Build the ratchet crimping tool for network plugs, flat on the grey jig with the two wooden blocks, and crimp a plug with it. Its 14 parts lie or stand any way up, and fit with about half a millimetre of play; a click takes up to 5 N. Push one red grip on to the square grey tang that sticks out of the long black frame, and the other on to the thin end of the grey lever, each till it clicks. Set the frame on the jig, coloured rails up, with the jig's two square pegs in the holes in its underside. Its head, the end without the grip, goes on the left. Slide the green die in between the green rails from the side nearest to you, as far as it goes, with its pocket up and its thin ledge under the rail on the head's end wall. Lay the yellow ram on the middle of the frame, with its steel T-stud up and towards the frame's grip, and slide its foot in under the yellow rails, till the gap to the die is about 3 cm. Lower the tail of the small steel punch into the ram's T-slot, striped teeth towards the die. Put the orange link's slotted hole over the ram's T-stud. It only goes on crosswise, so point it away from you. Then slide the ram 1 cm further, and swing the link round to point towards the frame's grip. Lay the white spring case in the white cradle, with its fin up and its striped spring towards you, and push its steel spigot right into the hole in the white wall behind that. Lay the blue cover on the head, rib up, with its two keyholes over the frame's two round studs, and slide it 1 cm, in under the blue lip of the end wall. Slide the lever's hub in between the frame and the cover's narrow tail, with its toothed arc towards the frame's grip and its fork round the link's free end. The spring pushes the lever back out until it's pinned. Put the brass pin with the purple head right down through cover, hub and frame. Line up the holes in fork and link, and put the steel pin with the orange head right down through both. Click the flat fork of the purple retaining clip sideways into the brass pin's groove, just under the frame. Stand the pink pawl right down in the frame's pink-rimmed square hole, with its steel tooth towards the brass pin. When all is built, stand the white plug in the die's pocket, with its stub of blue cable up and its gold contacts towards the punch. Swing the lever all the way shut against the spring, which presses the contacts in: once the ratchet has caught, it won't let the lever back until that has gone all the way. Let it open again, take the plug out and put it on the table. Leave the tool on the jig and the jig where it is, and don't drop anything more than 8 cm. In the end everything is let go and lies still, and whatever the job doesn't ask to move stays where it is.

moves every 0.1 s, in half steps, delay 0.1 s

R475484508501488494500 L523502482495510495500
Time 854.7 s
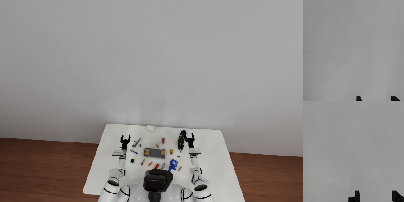C549 R593792394498496600600505502062e580752284 L432794390498498600598482501062e429754286

R450468516502476488500 L549506464491518491500
R463474510502482489500 L525504468493512493500
R470486505500484490500 L521508468491512495500
R459488509500478488500 L547510462489518492500
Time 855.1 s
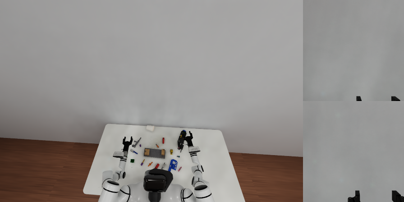C549 R584787396484495599599499516062e580752283 L441795384509503600597477492062e420752283

R459480513502478486500 L548510460488520490500
R457480511502478486495 L546510458489520492500
R455480509502476486495 L550510456487520492500e466490467
R459482507502478486500 L548510460487518492500e472492464
